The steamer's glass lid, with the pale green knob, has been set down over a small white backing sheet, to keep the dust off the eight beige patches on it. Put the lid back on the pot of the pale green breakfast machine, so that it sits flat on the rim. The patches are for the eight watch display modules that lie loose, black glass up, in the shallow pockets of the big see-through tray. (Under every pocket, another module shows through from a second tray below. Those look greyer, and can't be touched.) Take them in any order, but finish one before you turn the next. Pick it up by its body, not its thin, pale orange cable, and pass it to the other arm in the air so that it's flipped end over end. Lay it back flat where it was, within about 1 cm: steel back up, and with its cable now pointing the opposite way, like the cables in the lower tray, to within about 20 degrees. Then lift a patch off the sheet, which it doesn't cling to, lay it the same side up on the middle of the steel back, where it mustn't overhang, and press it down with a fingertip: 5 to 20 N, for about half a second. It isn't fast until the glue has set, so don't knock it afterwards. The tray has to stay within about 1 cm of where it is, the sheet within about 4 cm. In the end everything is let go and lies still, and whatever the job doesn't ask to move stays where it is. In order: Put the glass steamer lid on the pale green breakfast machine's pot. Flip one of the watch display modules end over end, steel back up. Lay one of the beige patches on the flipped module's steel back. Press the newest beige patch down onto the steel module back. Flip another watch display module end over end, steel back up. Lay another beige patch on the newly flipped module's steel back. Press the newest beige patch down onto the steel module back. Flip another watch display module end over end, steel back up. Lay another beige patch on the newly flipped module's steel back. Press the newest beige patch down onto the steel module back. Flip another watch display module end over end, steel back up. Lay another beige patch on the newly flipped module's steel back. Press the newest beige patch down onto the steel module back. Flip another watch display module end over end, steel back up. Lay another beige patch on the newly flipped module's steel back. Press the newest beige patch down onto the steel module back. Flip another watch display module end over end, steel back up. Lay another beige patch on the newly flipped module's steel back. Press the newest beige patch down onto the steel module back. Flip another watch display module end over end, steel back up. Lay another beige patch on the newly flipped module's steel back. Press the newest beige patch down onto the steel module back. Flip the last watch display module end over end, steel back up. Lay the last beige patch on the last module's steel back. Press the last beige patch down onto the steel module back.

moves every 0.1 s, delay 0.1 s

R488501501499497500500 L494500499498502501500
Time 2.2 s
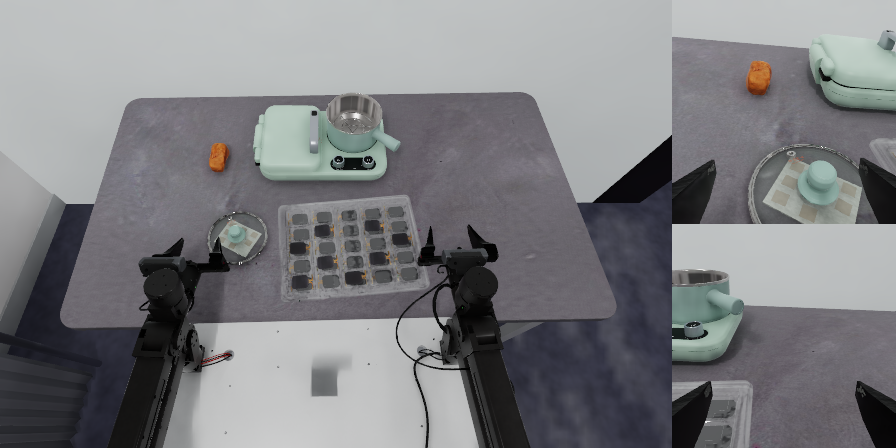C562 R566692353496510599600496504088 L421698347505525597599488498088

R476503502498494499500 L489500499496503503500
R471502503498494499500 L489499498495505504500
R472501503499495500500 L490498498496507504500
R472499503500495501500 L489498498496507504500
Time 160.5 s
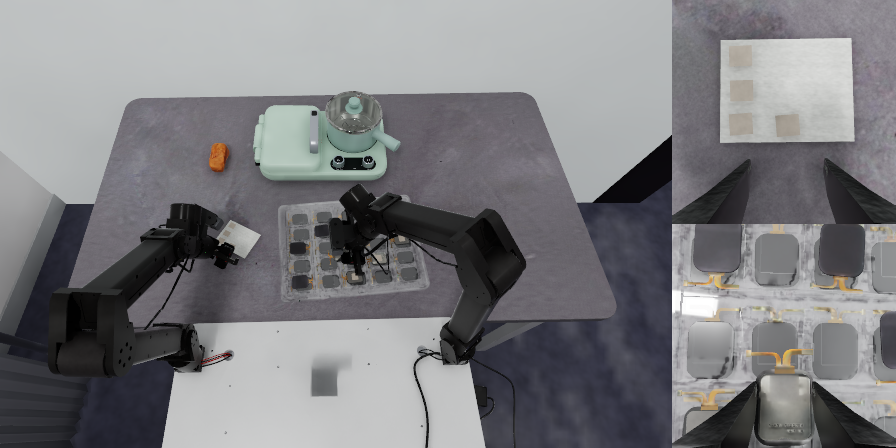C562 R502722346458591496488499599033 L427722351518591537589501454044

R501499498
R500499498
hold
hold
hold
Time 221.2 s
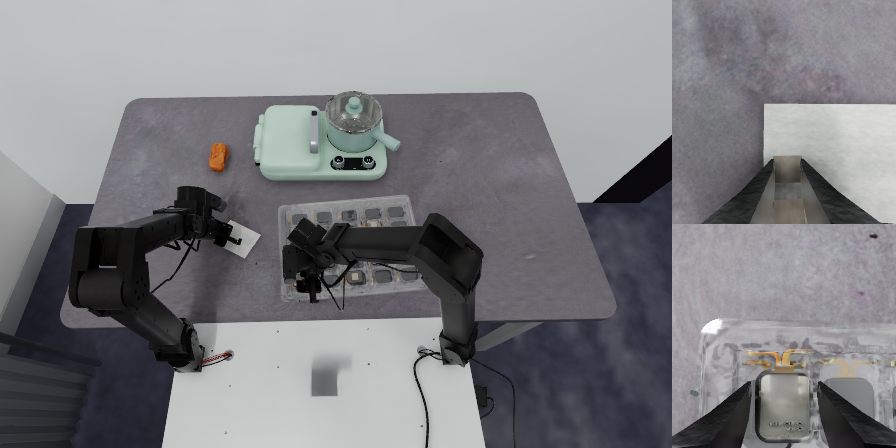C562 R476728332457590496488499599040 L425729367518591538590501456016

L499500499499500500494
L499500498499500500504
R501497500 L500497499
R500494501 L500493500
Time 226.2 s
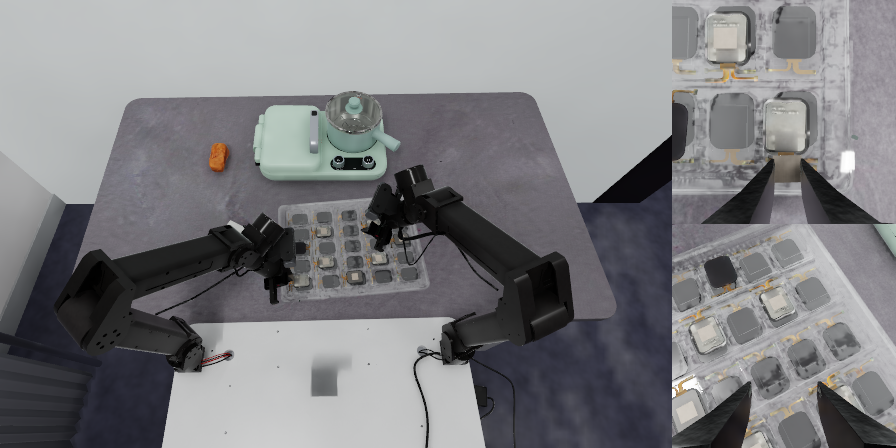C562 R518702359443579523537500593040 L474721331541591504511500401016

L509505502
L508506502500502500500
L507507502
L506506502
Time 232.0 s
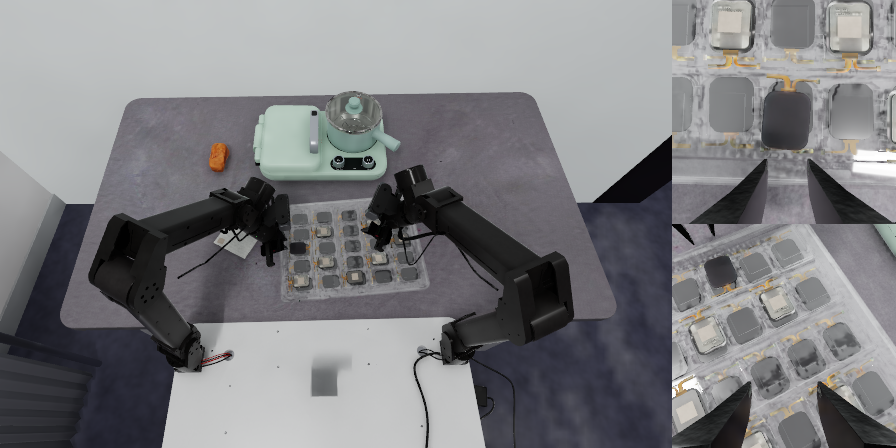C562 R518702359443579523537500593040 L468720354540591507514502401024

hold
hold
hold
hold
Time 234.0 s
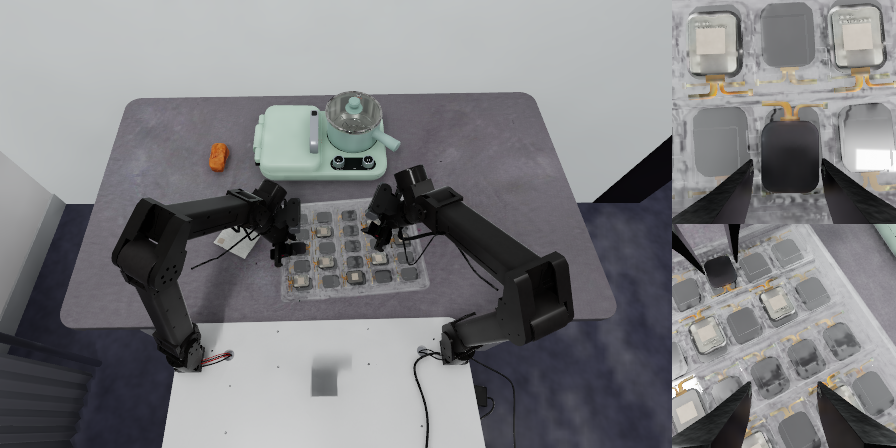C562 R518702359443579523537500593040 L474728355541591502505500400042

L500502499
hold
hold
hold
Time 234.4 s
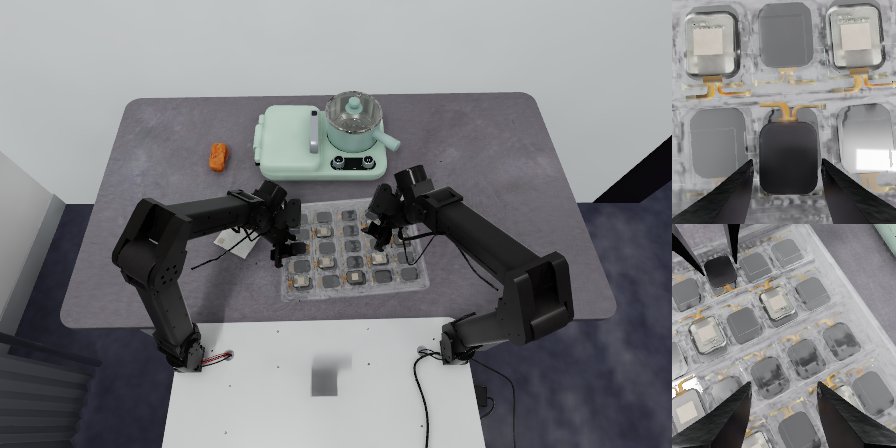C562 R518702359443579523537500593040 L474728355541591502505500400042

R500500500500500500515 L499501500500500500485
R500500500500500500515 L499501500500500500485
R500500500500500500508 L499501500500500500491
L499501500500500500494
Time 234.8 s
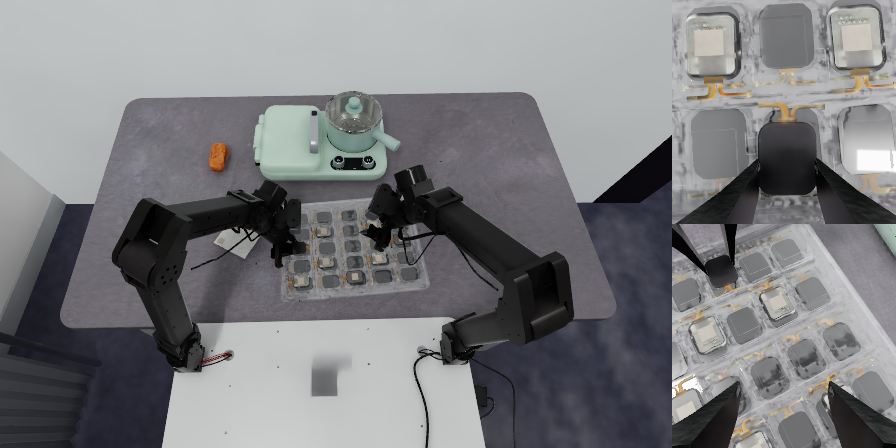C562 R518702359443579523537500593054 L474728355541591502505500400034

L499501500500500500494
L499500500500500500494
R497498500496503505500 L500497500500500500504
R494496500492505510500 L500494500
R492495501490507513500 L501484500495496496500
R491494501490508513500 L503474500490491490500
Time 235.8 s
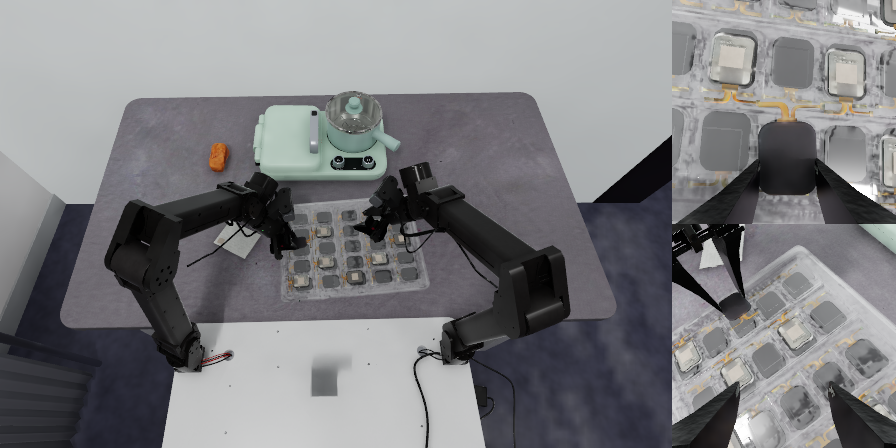C562 R514699359428568517546527584054 L475720355554584496520483403034

R492496501489508513500 L512479502487487484500
R492496500489508513500 L512479502487487484500
R492496501489508513500 L511480502487487484500
R492495501489508513500 L511480503487487484500
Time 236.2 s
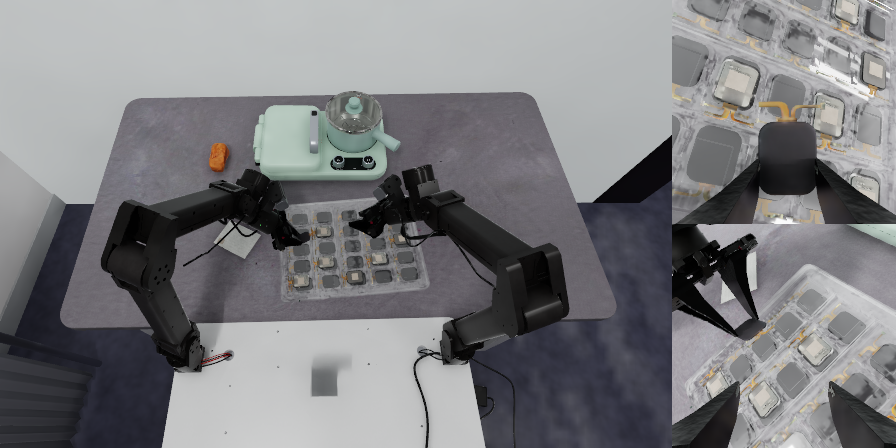C562 R510697359419556516548549573054 L478715355570571494532461414034

R493495502489508513500 L511479503488488484500
R493495502488508513500 L511478503488488484500
R493495502489508513500 L511478503488487484500
R492495502489508513500 L511478504487487484500
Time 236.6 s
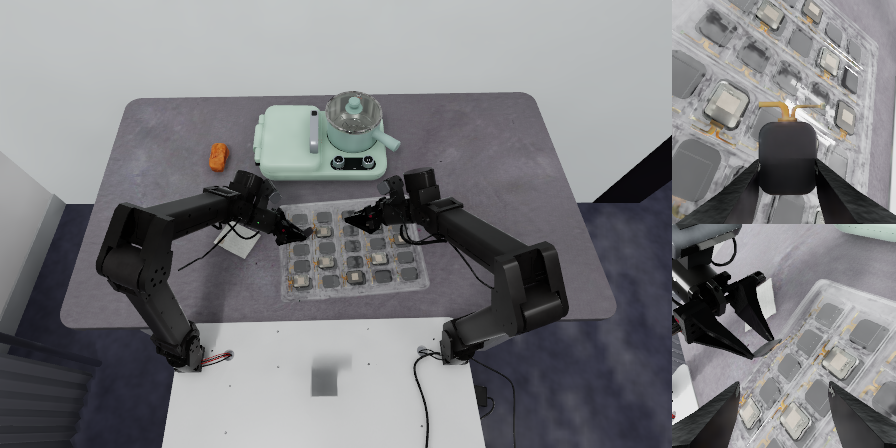C562 R508695359413547516546564562054 L481711356581559496537445426034

R492495502489508513500 L510478505488487484500
R492494502489508513500 L510478505488487484500
R492494502489508513500 L510477505488488484500
R492494502489508513500 L510476506488488484500
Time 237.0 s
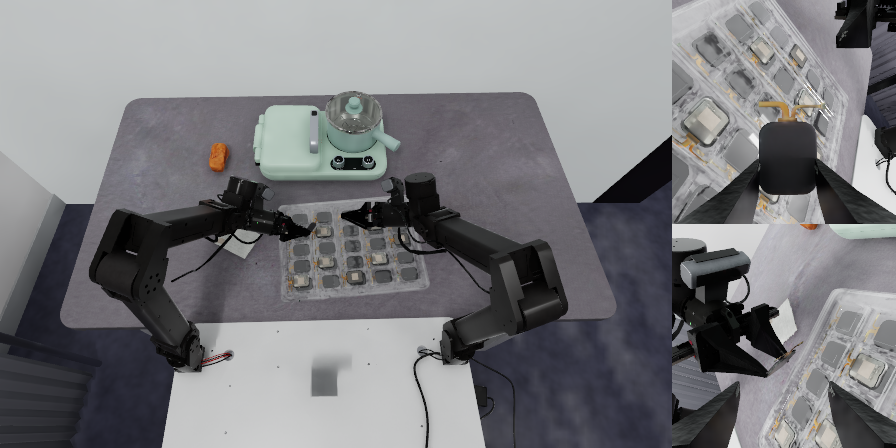C562 R505693360408533520539580545054 L484705357591542504537425446034

R492494502489508513500 L510476505489488484500
R492494503490509513500 L510476504489488484500
R492493503490509513500 L510475505489488484500
R493493504490509513500 L509476506489487485500
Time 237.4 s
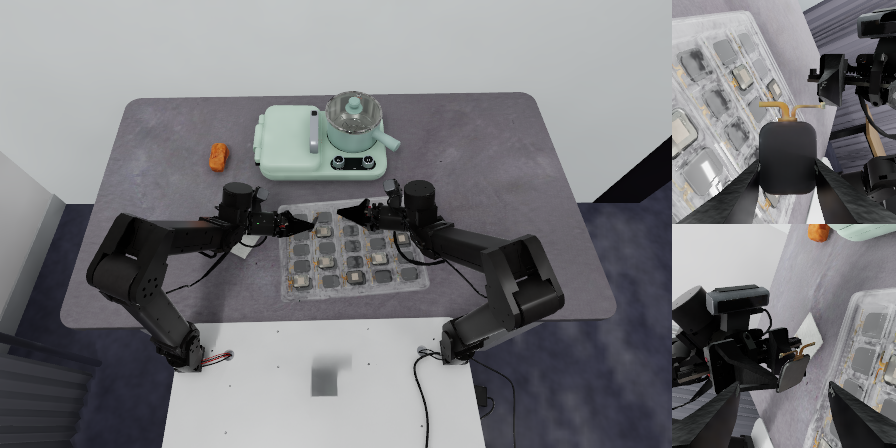C562 R502691360406523524530590531054 L486701357595529513531413462034

R494493504490509514500 L508476506489486485500
R494494504490510514500 L508478506489486485500
R494493504490510513500 L508478506489486485500
R494492504489510513500 L507477506489486485500
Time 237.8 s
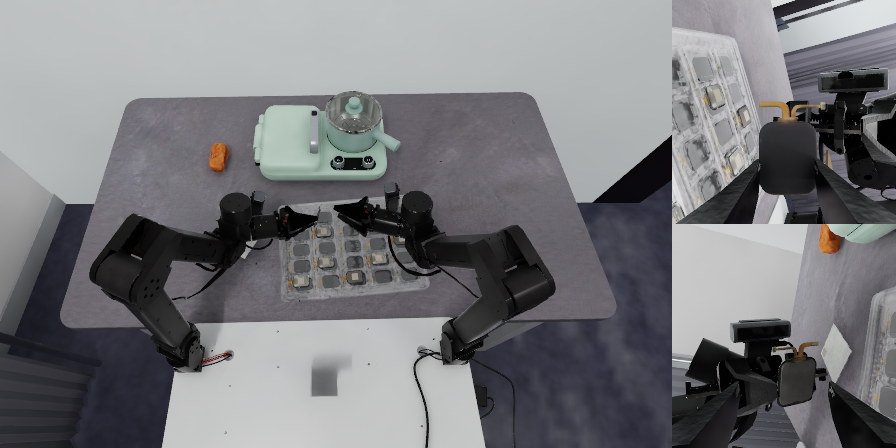C562 R499689361406510532515598514054 L489695359595514528519403484034

R495493504490509512500 L506479506490488486500
R496495504492508511500 L505481505492489488500
R498496503494506509500 L504485504494492490500
R499497502495505507500 L503486503496493492500
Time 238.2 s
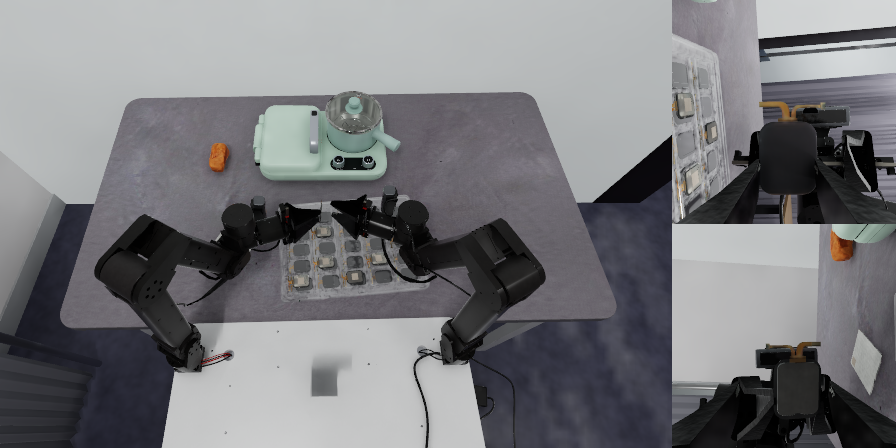C562 R496687362408502538503600502054 L491690360592505539506400498034

R496498502497504504500 L502488503498495494500
R493500503499503501500 L501490502499497495500
R493501503 L501491501501498497500
R493501504 L501493501
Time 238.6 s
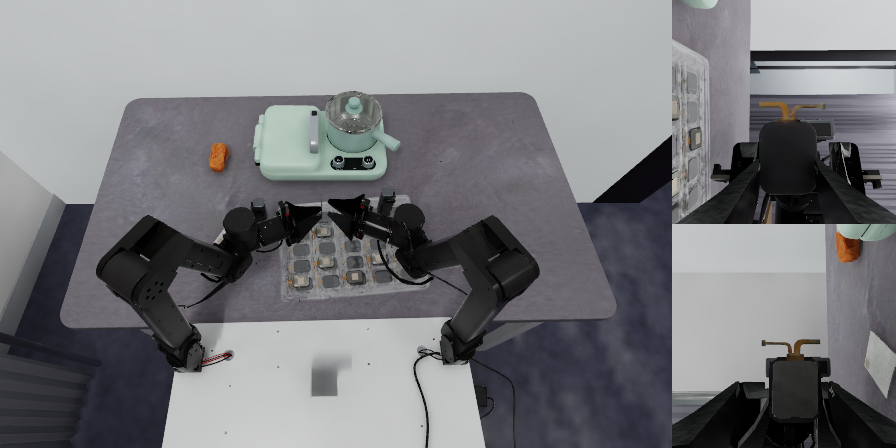C562 R494686362408500540499600500054 L492689360590503543502400502034

R495502503 L501494501
R495501503 L501494501
R494502503 L501494500
R495502503 L500494500
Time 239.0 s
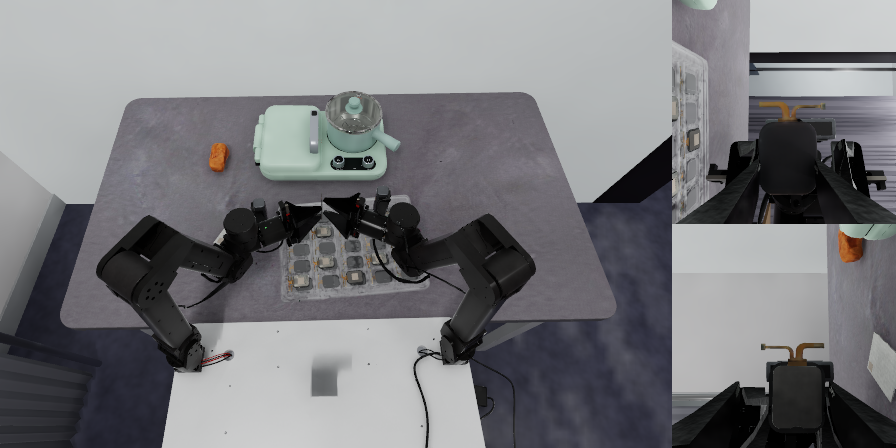C562 R491686363408500540499600500054 L492688360590502543502400502034

R498502502 L500495501
R500502502 L500498501
R501502501
R501501501
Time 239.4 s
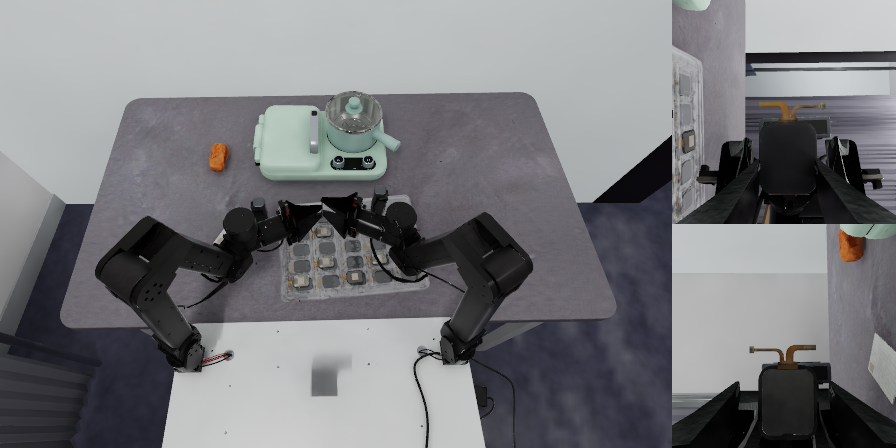C562 R491687363409500541500600499054 L492687360590501543501400500034

hold
hold
hold
hold
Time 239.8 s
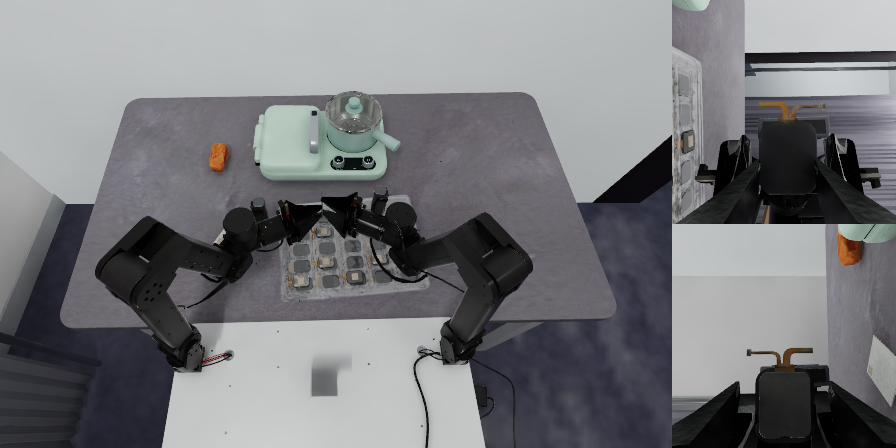C562 R491687363409500542500600499054 L492687360590501543501400500034

R500500500500500500473
R500500500500500500473
R500500500500500500484
R500500500500500500494
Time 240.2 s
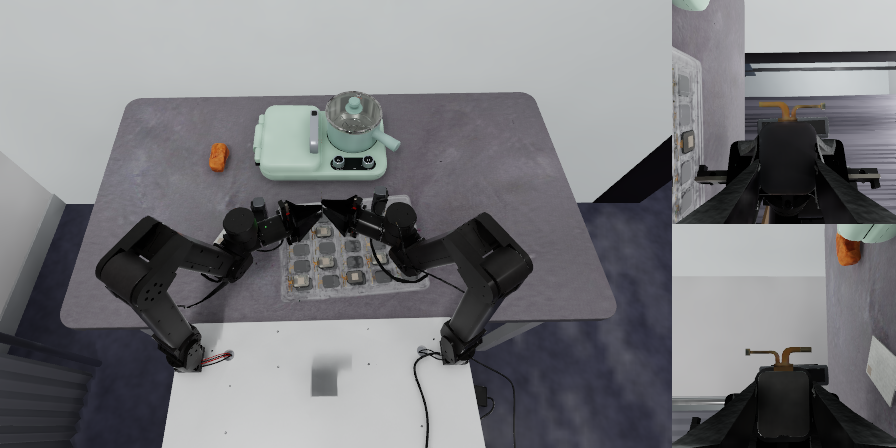C562 R491687363409500542500600499033 L492687360590501543501400500034

R500500500500500500494
R500500500500500500494
R500500500500500500504
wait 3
L500500500500500500514
L500500500500500500512
L500500500500500500508
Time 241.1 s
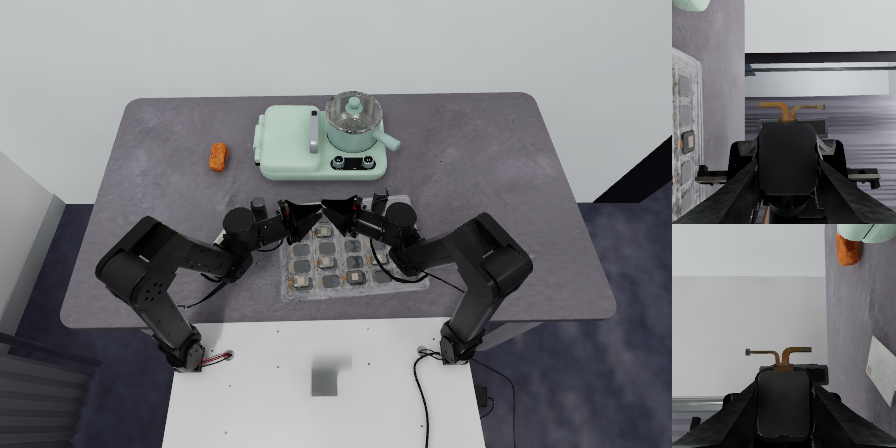C562 R491687363409500542500600499033 L492687360590501544501400500044

hold
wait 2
L489501496
L477502493500501502500
R498505499505495496500 L471505493502503507500
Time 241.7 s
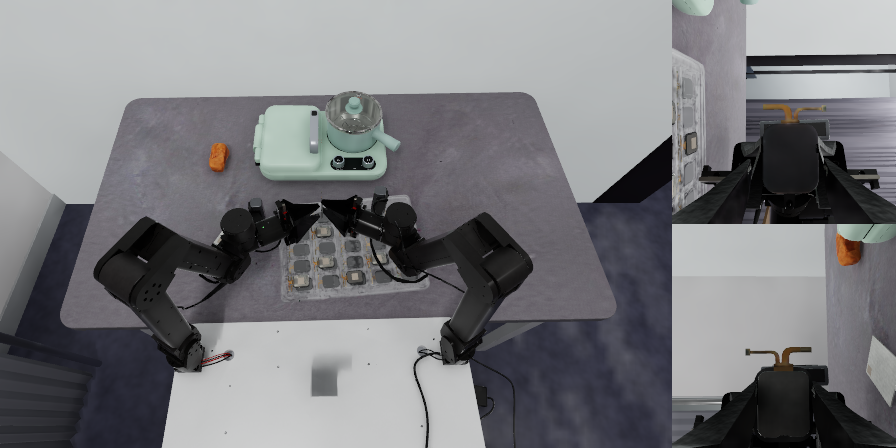C562 R491687363409500542500600499033 L487687360589501545502400500044

R497509498510490491500 L472510494503505513500
R496512497512487488500 L474518494503506518500
R496513496513486487500 L474521494503506520500
R496514495513486487500 L474521495504507521500
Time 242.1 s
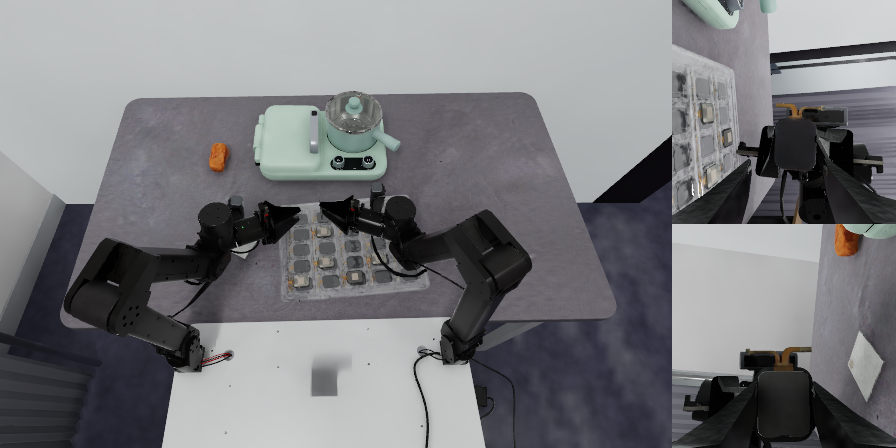C562 R490689363405505532510599512033 L478690359590514542517402496044

R497515495513486487500 L473520495504507521500
R497515496513486488500 L473520494504507521500
R497515496513486488500 L472520494504507520500
R497515496513486487500 L472519494505507520500
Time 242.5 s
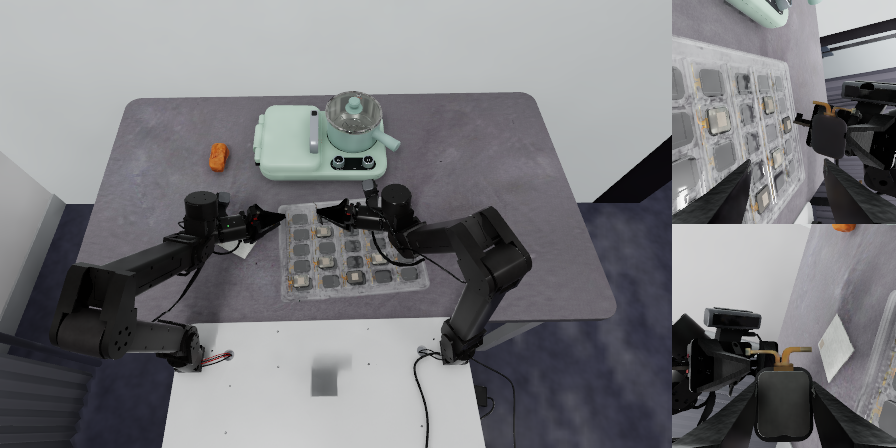C562 R489695361403517515522592533033 L465697358585538537545411488044

R497515496513486487500 L472518494505507520500
R498516496513486487500 L472518495505506520500
R498516496513486487500 L471518496505506521500
R498515495513485488500 L471517496505506521500
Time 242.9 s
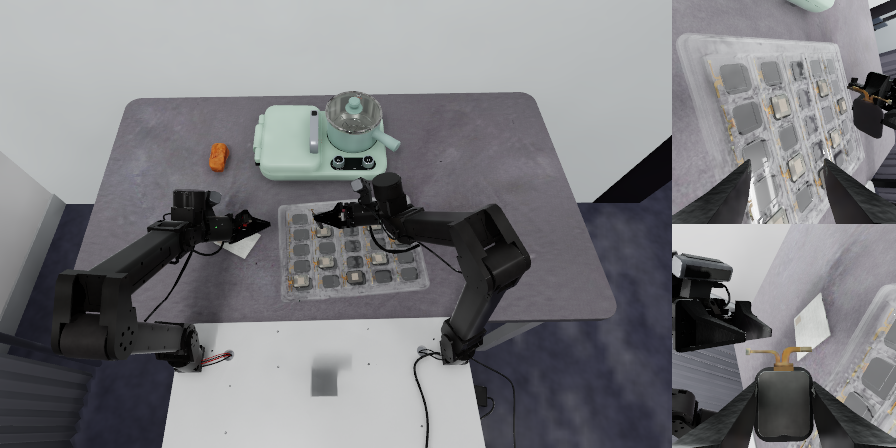C562 R488699360405530505528582550033 L456703357577554534562424481044

R498515494513485488500 L471517496505506521500
R498515493513485488500 L471517496505506520500
R498515495513486487500 L470517497504506520500
R498516496513486487500 L470516497504506520500
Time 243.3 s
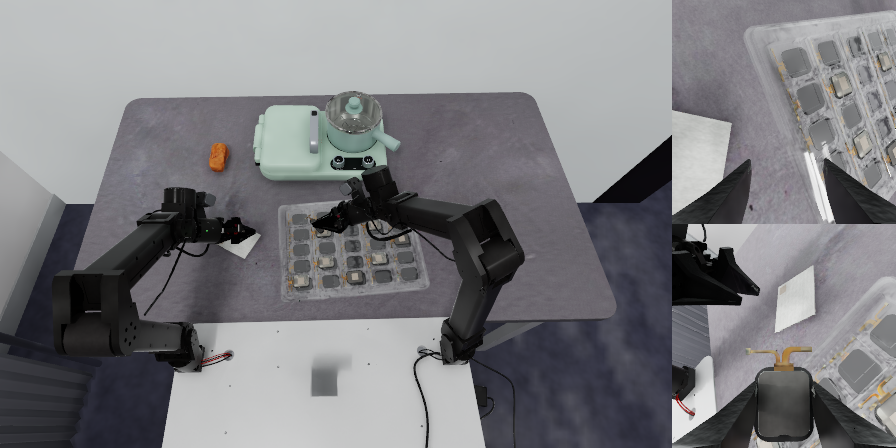C562 R487704359411546494528565571033 L444710356561572532579446471044

R498516496512486487500 L470515497505506520500
R499515495512486487500 L471515497505506520500
R499515495512486487500 L471515497505505520500
R499515496512487488500 L470516497504505520500
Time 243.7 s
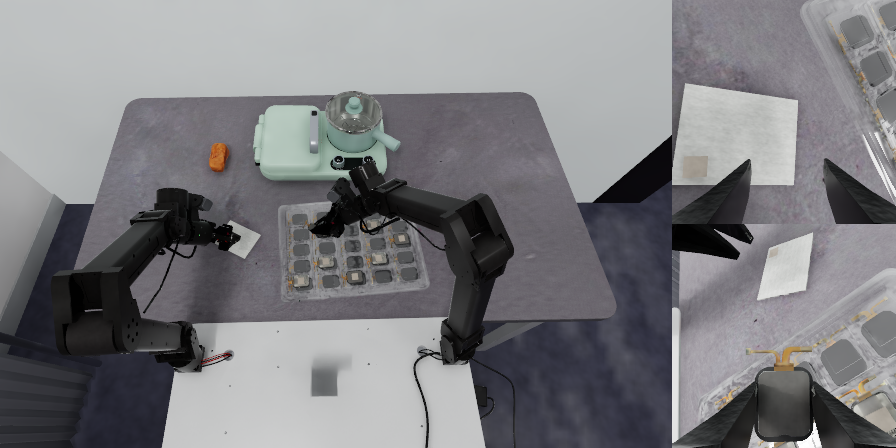C562 R486709358421561488523547585033 L432715356543584534588470462044

R499515496512487488500 L470516497504505520500
R499513497512487488500 L472514498504505519500
R499511497510489489500 L476512498504504516500
R499510498507491491500 L481508500504503513500
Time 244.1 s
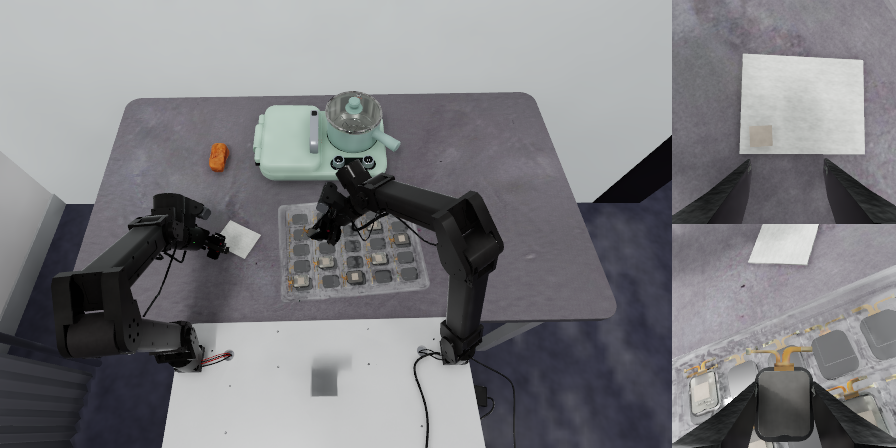C562 R485713357432572487515531594033 L423720355526590535590491456044

R499511498508490491500 L490504500502502507500
R499512497510488489500 L496501500
R498512496511488489500
R499512497509490490500
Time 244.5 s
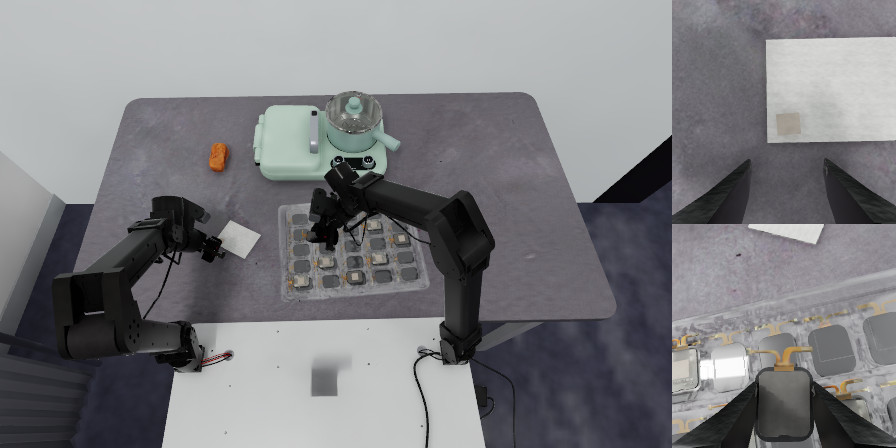C562 R485717356444582490503514599033 L419722355518591537589501454044

R500510498507492491500
R500509498507492492500
R499509498507492492500
R498509498507491492500
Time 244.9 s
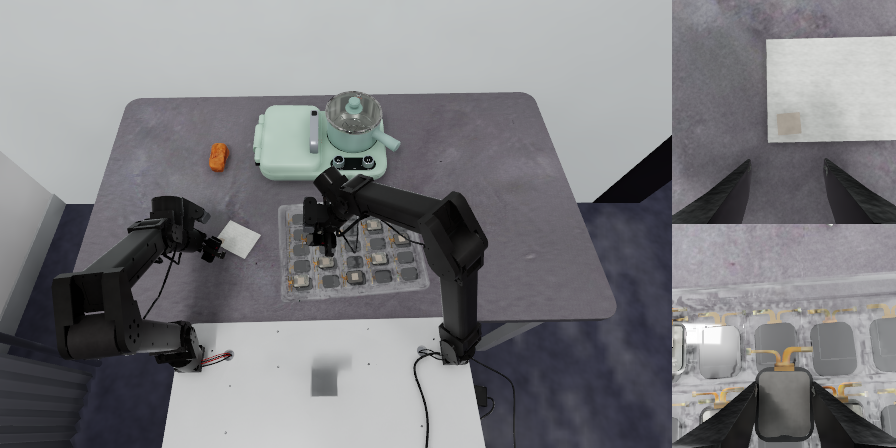C562 R485720356453588494494504600033 L419722355518591537589501454044

R499506498504495494500
R500504499500498497500
R501502499
R500502499
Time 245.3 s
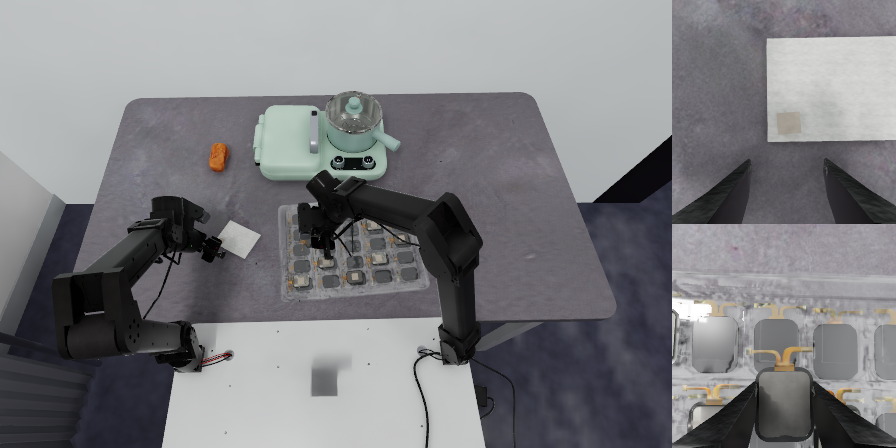C562 R484721356458591496487498599033 L419722355518591536589500454044

hold
hold
hold
hold
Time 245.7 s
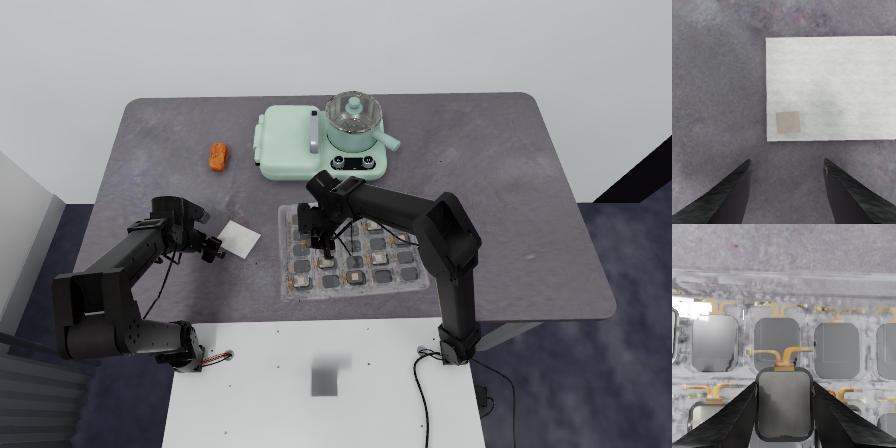C562 R484722356459591496488499599033 L419722355519591536589500454044

hold
hold
hold
hold
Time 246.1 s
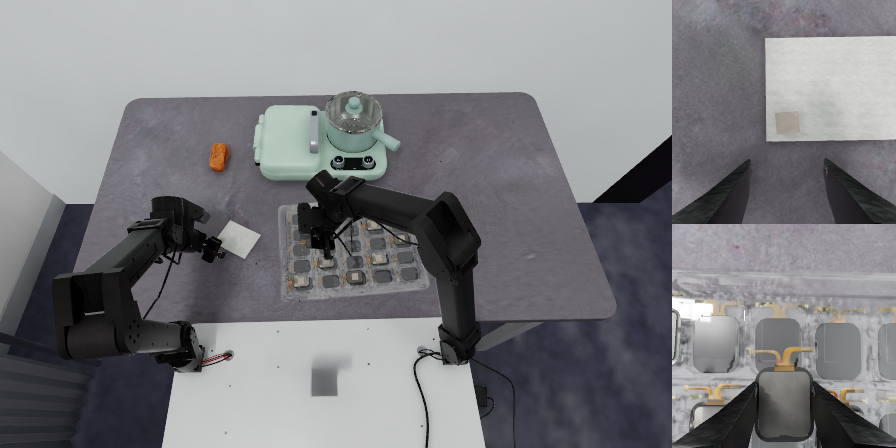C562 R484722356459591495488500599033 L419722354519591536589500454044

R491503499 L504505506500498500484
R483506498 L506508512500496500484
R484506497 L505506512501496500490
R486505498 L502505512502496501500
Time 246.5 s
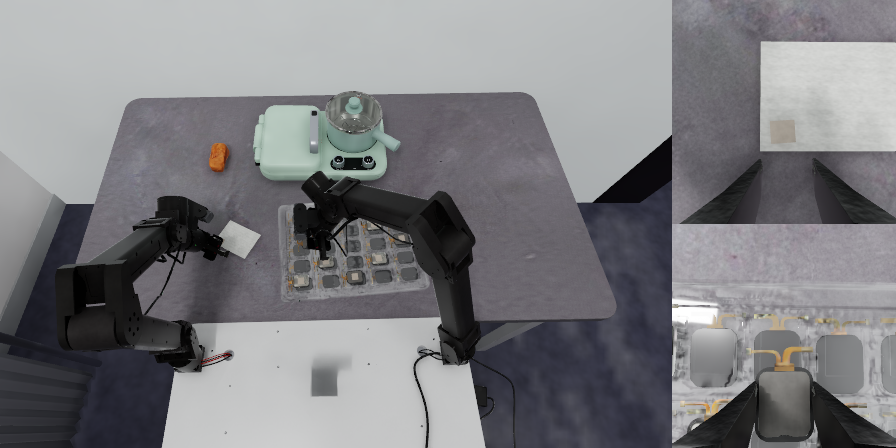C562 R480723354459591494487501599033 L421725356519591536590498457030

R488505501 L502505512502497501500
R488506501 L502506511501497502500
R490506501 L501504509501498502500
R494503501 L500502508
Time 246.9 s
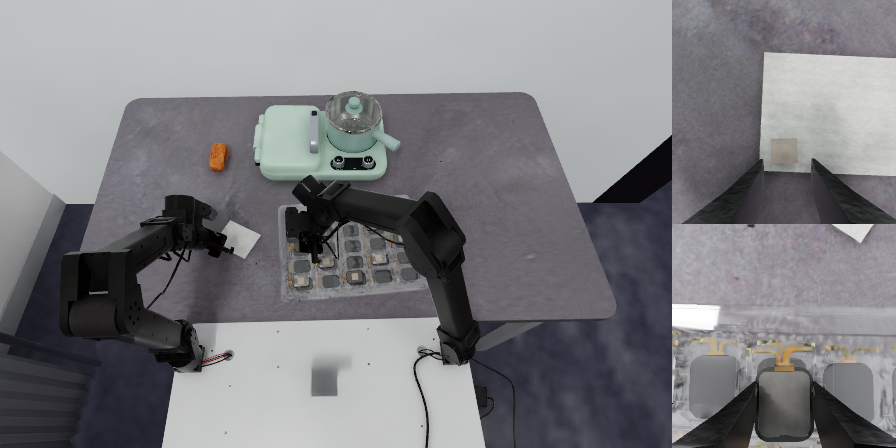C562 R476725354458591493488502599033 L422727359517592536592499460029

R496504501 L499502506
R497506502 L499504505
R497508502 L500505505
R498509501 L500506504
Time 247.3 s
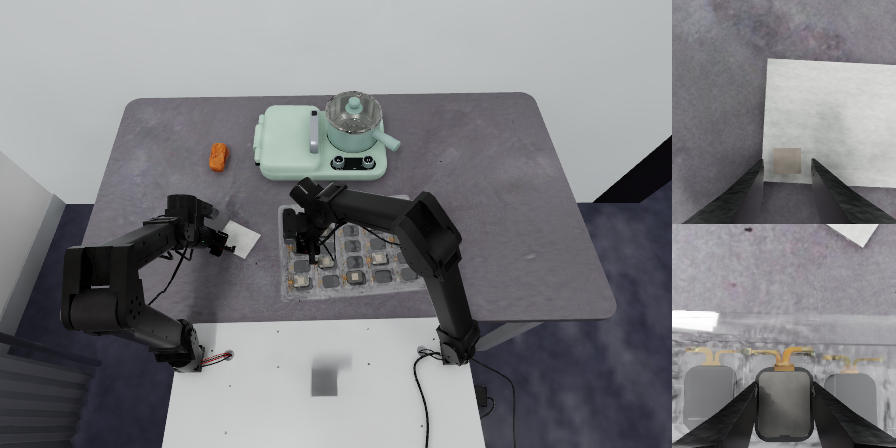C562 R475727354458591494488501599033 L422728360517591537592499460029

R498506500 L499504503
R499504500 L499502502
R500502500 L499501502
R500502500 L499501501
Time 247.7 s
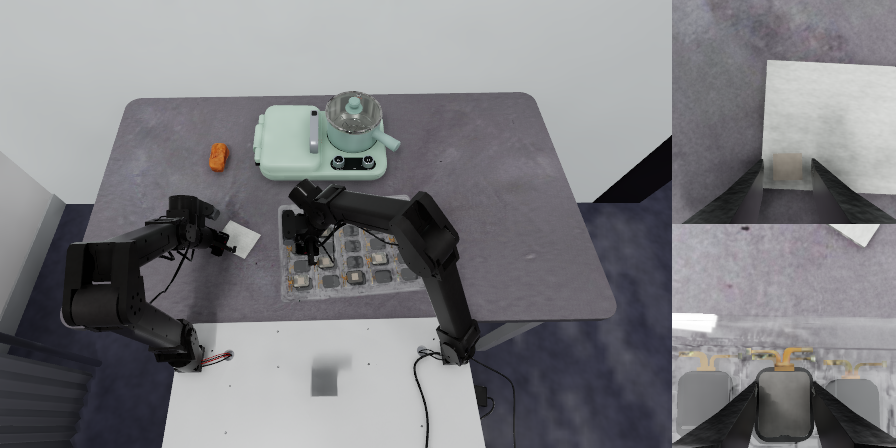C562 R474728354458591494488501599033 L423729360517591537592499460029

R500502500 L499501501
R500502500 L499501501
hold
hold
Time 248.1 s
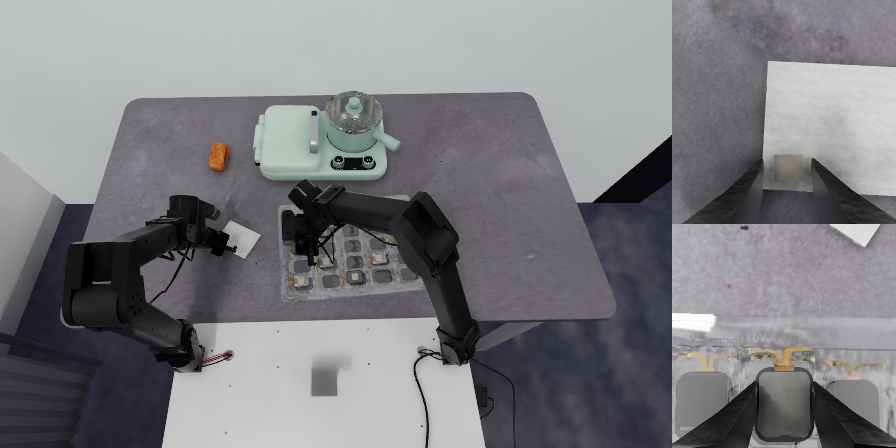C562 R474728354458591495488500599033 L422729361517591538592500460029

hold
hold
R501501500500500500514 L499501500500499500480
R501501500500500500510 L500501500500499500480
R501501500500500500505 L500501499500500500489
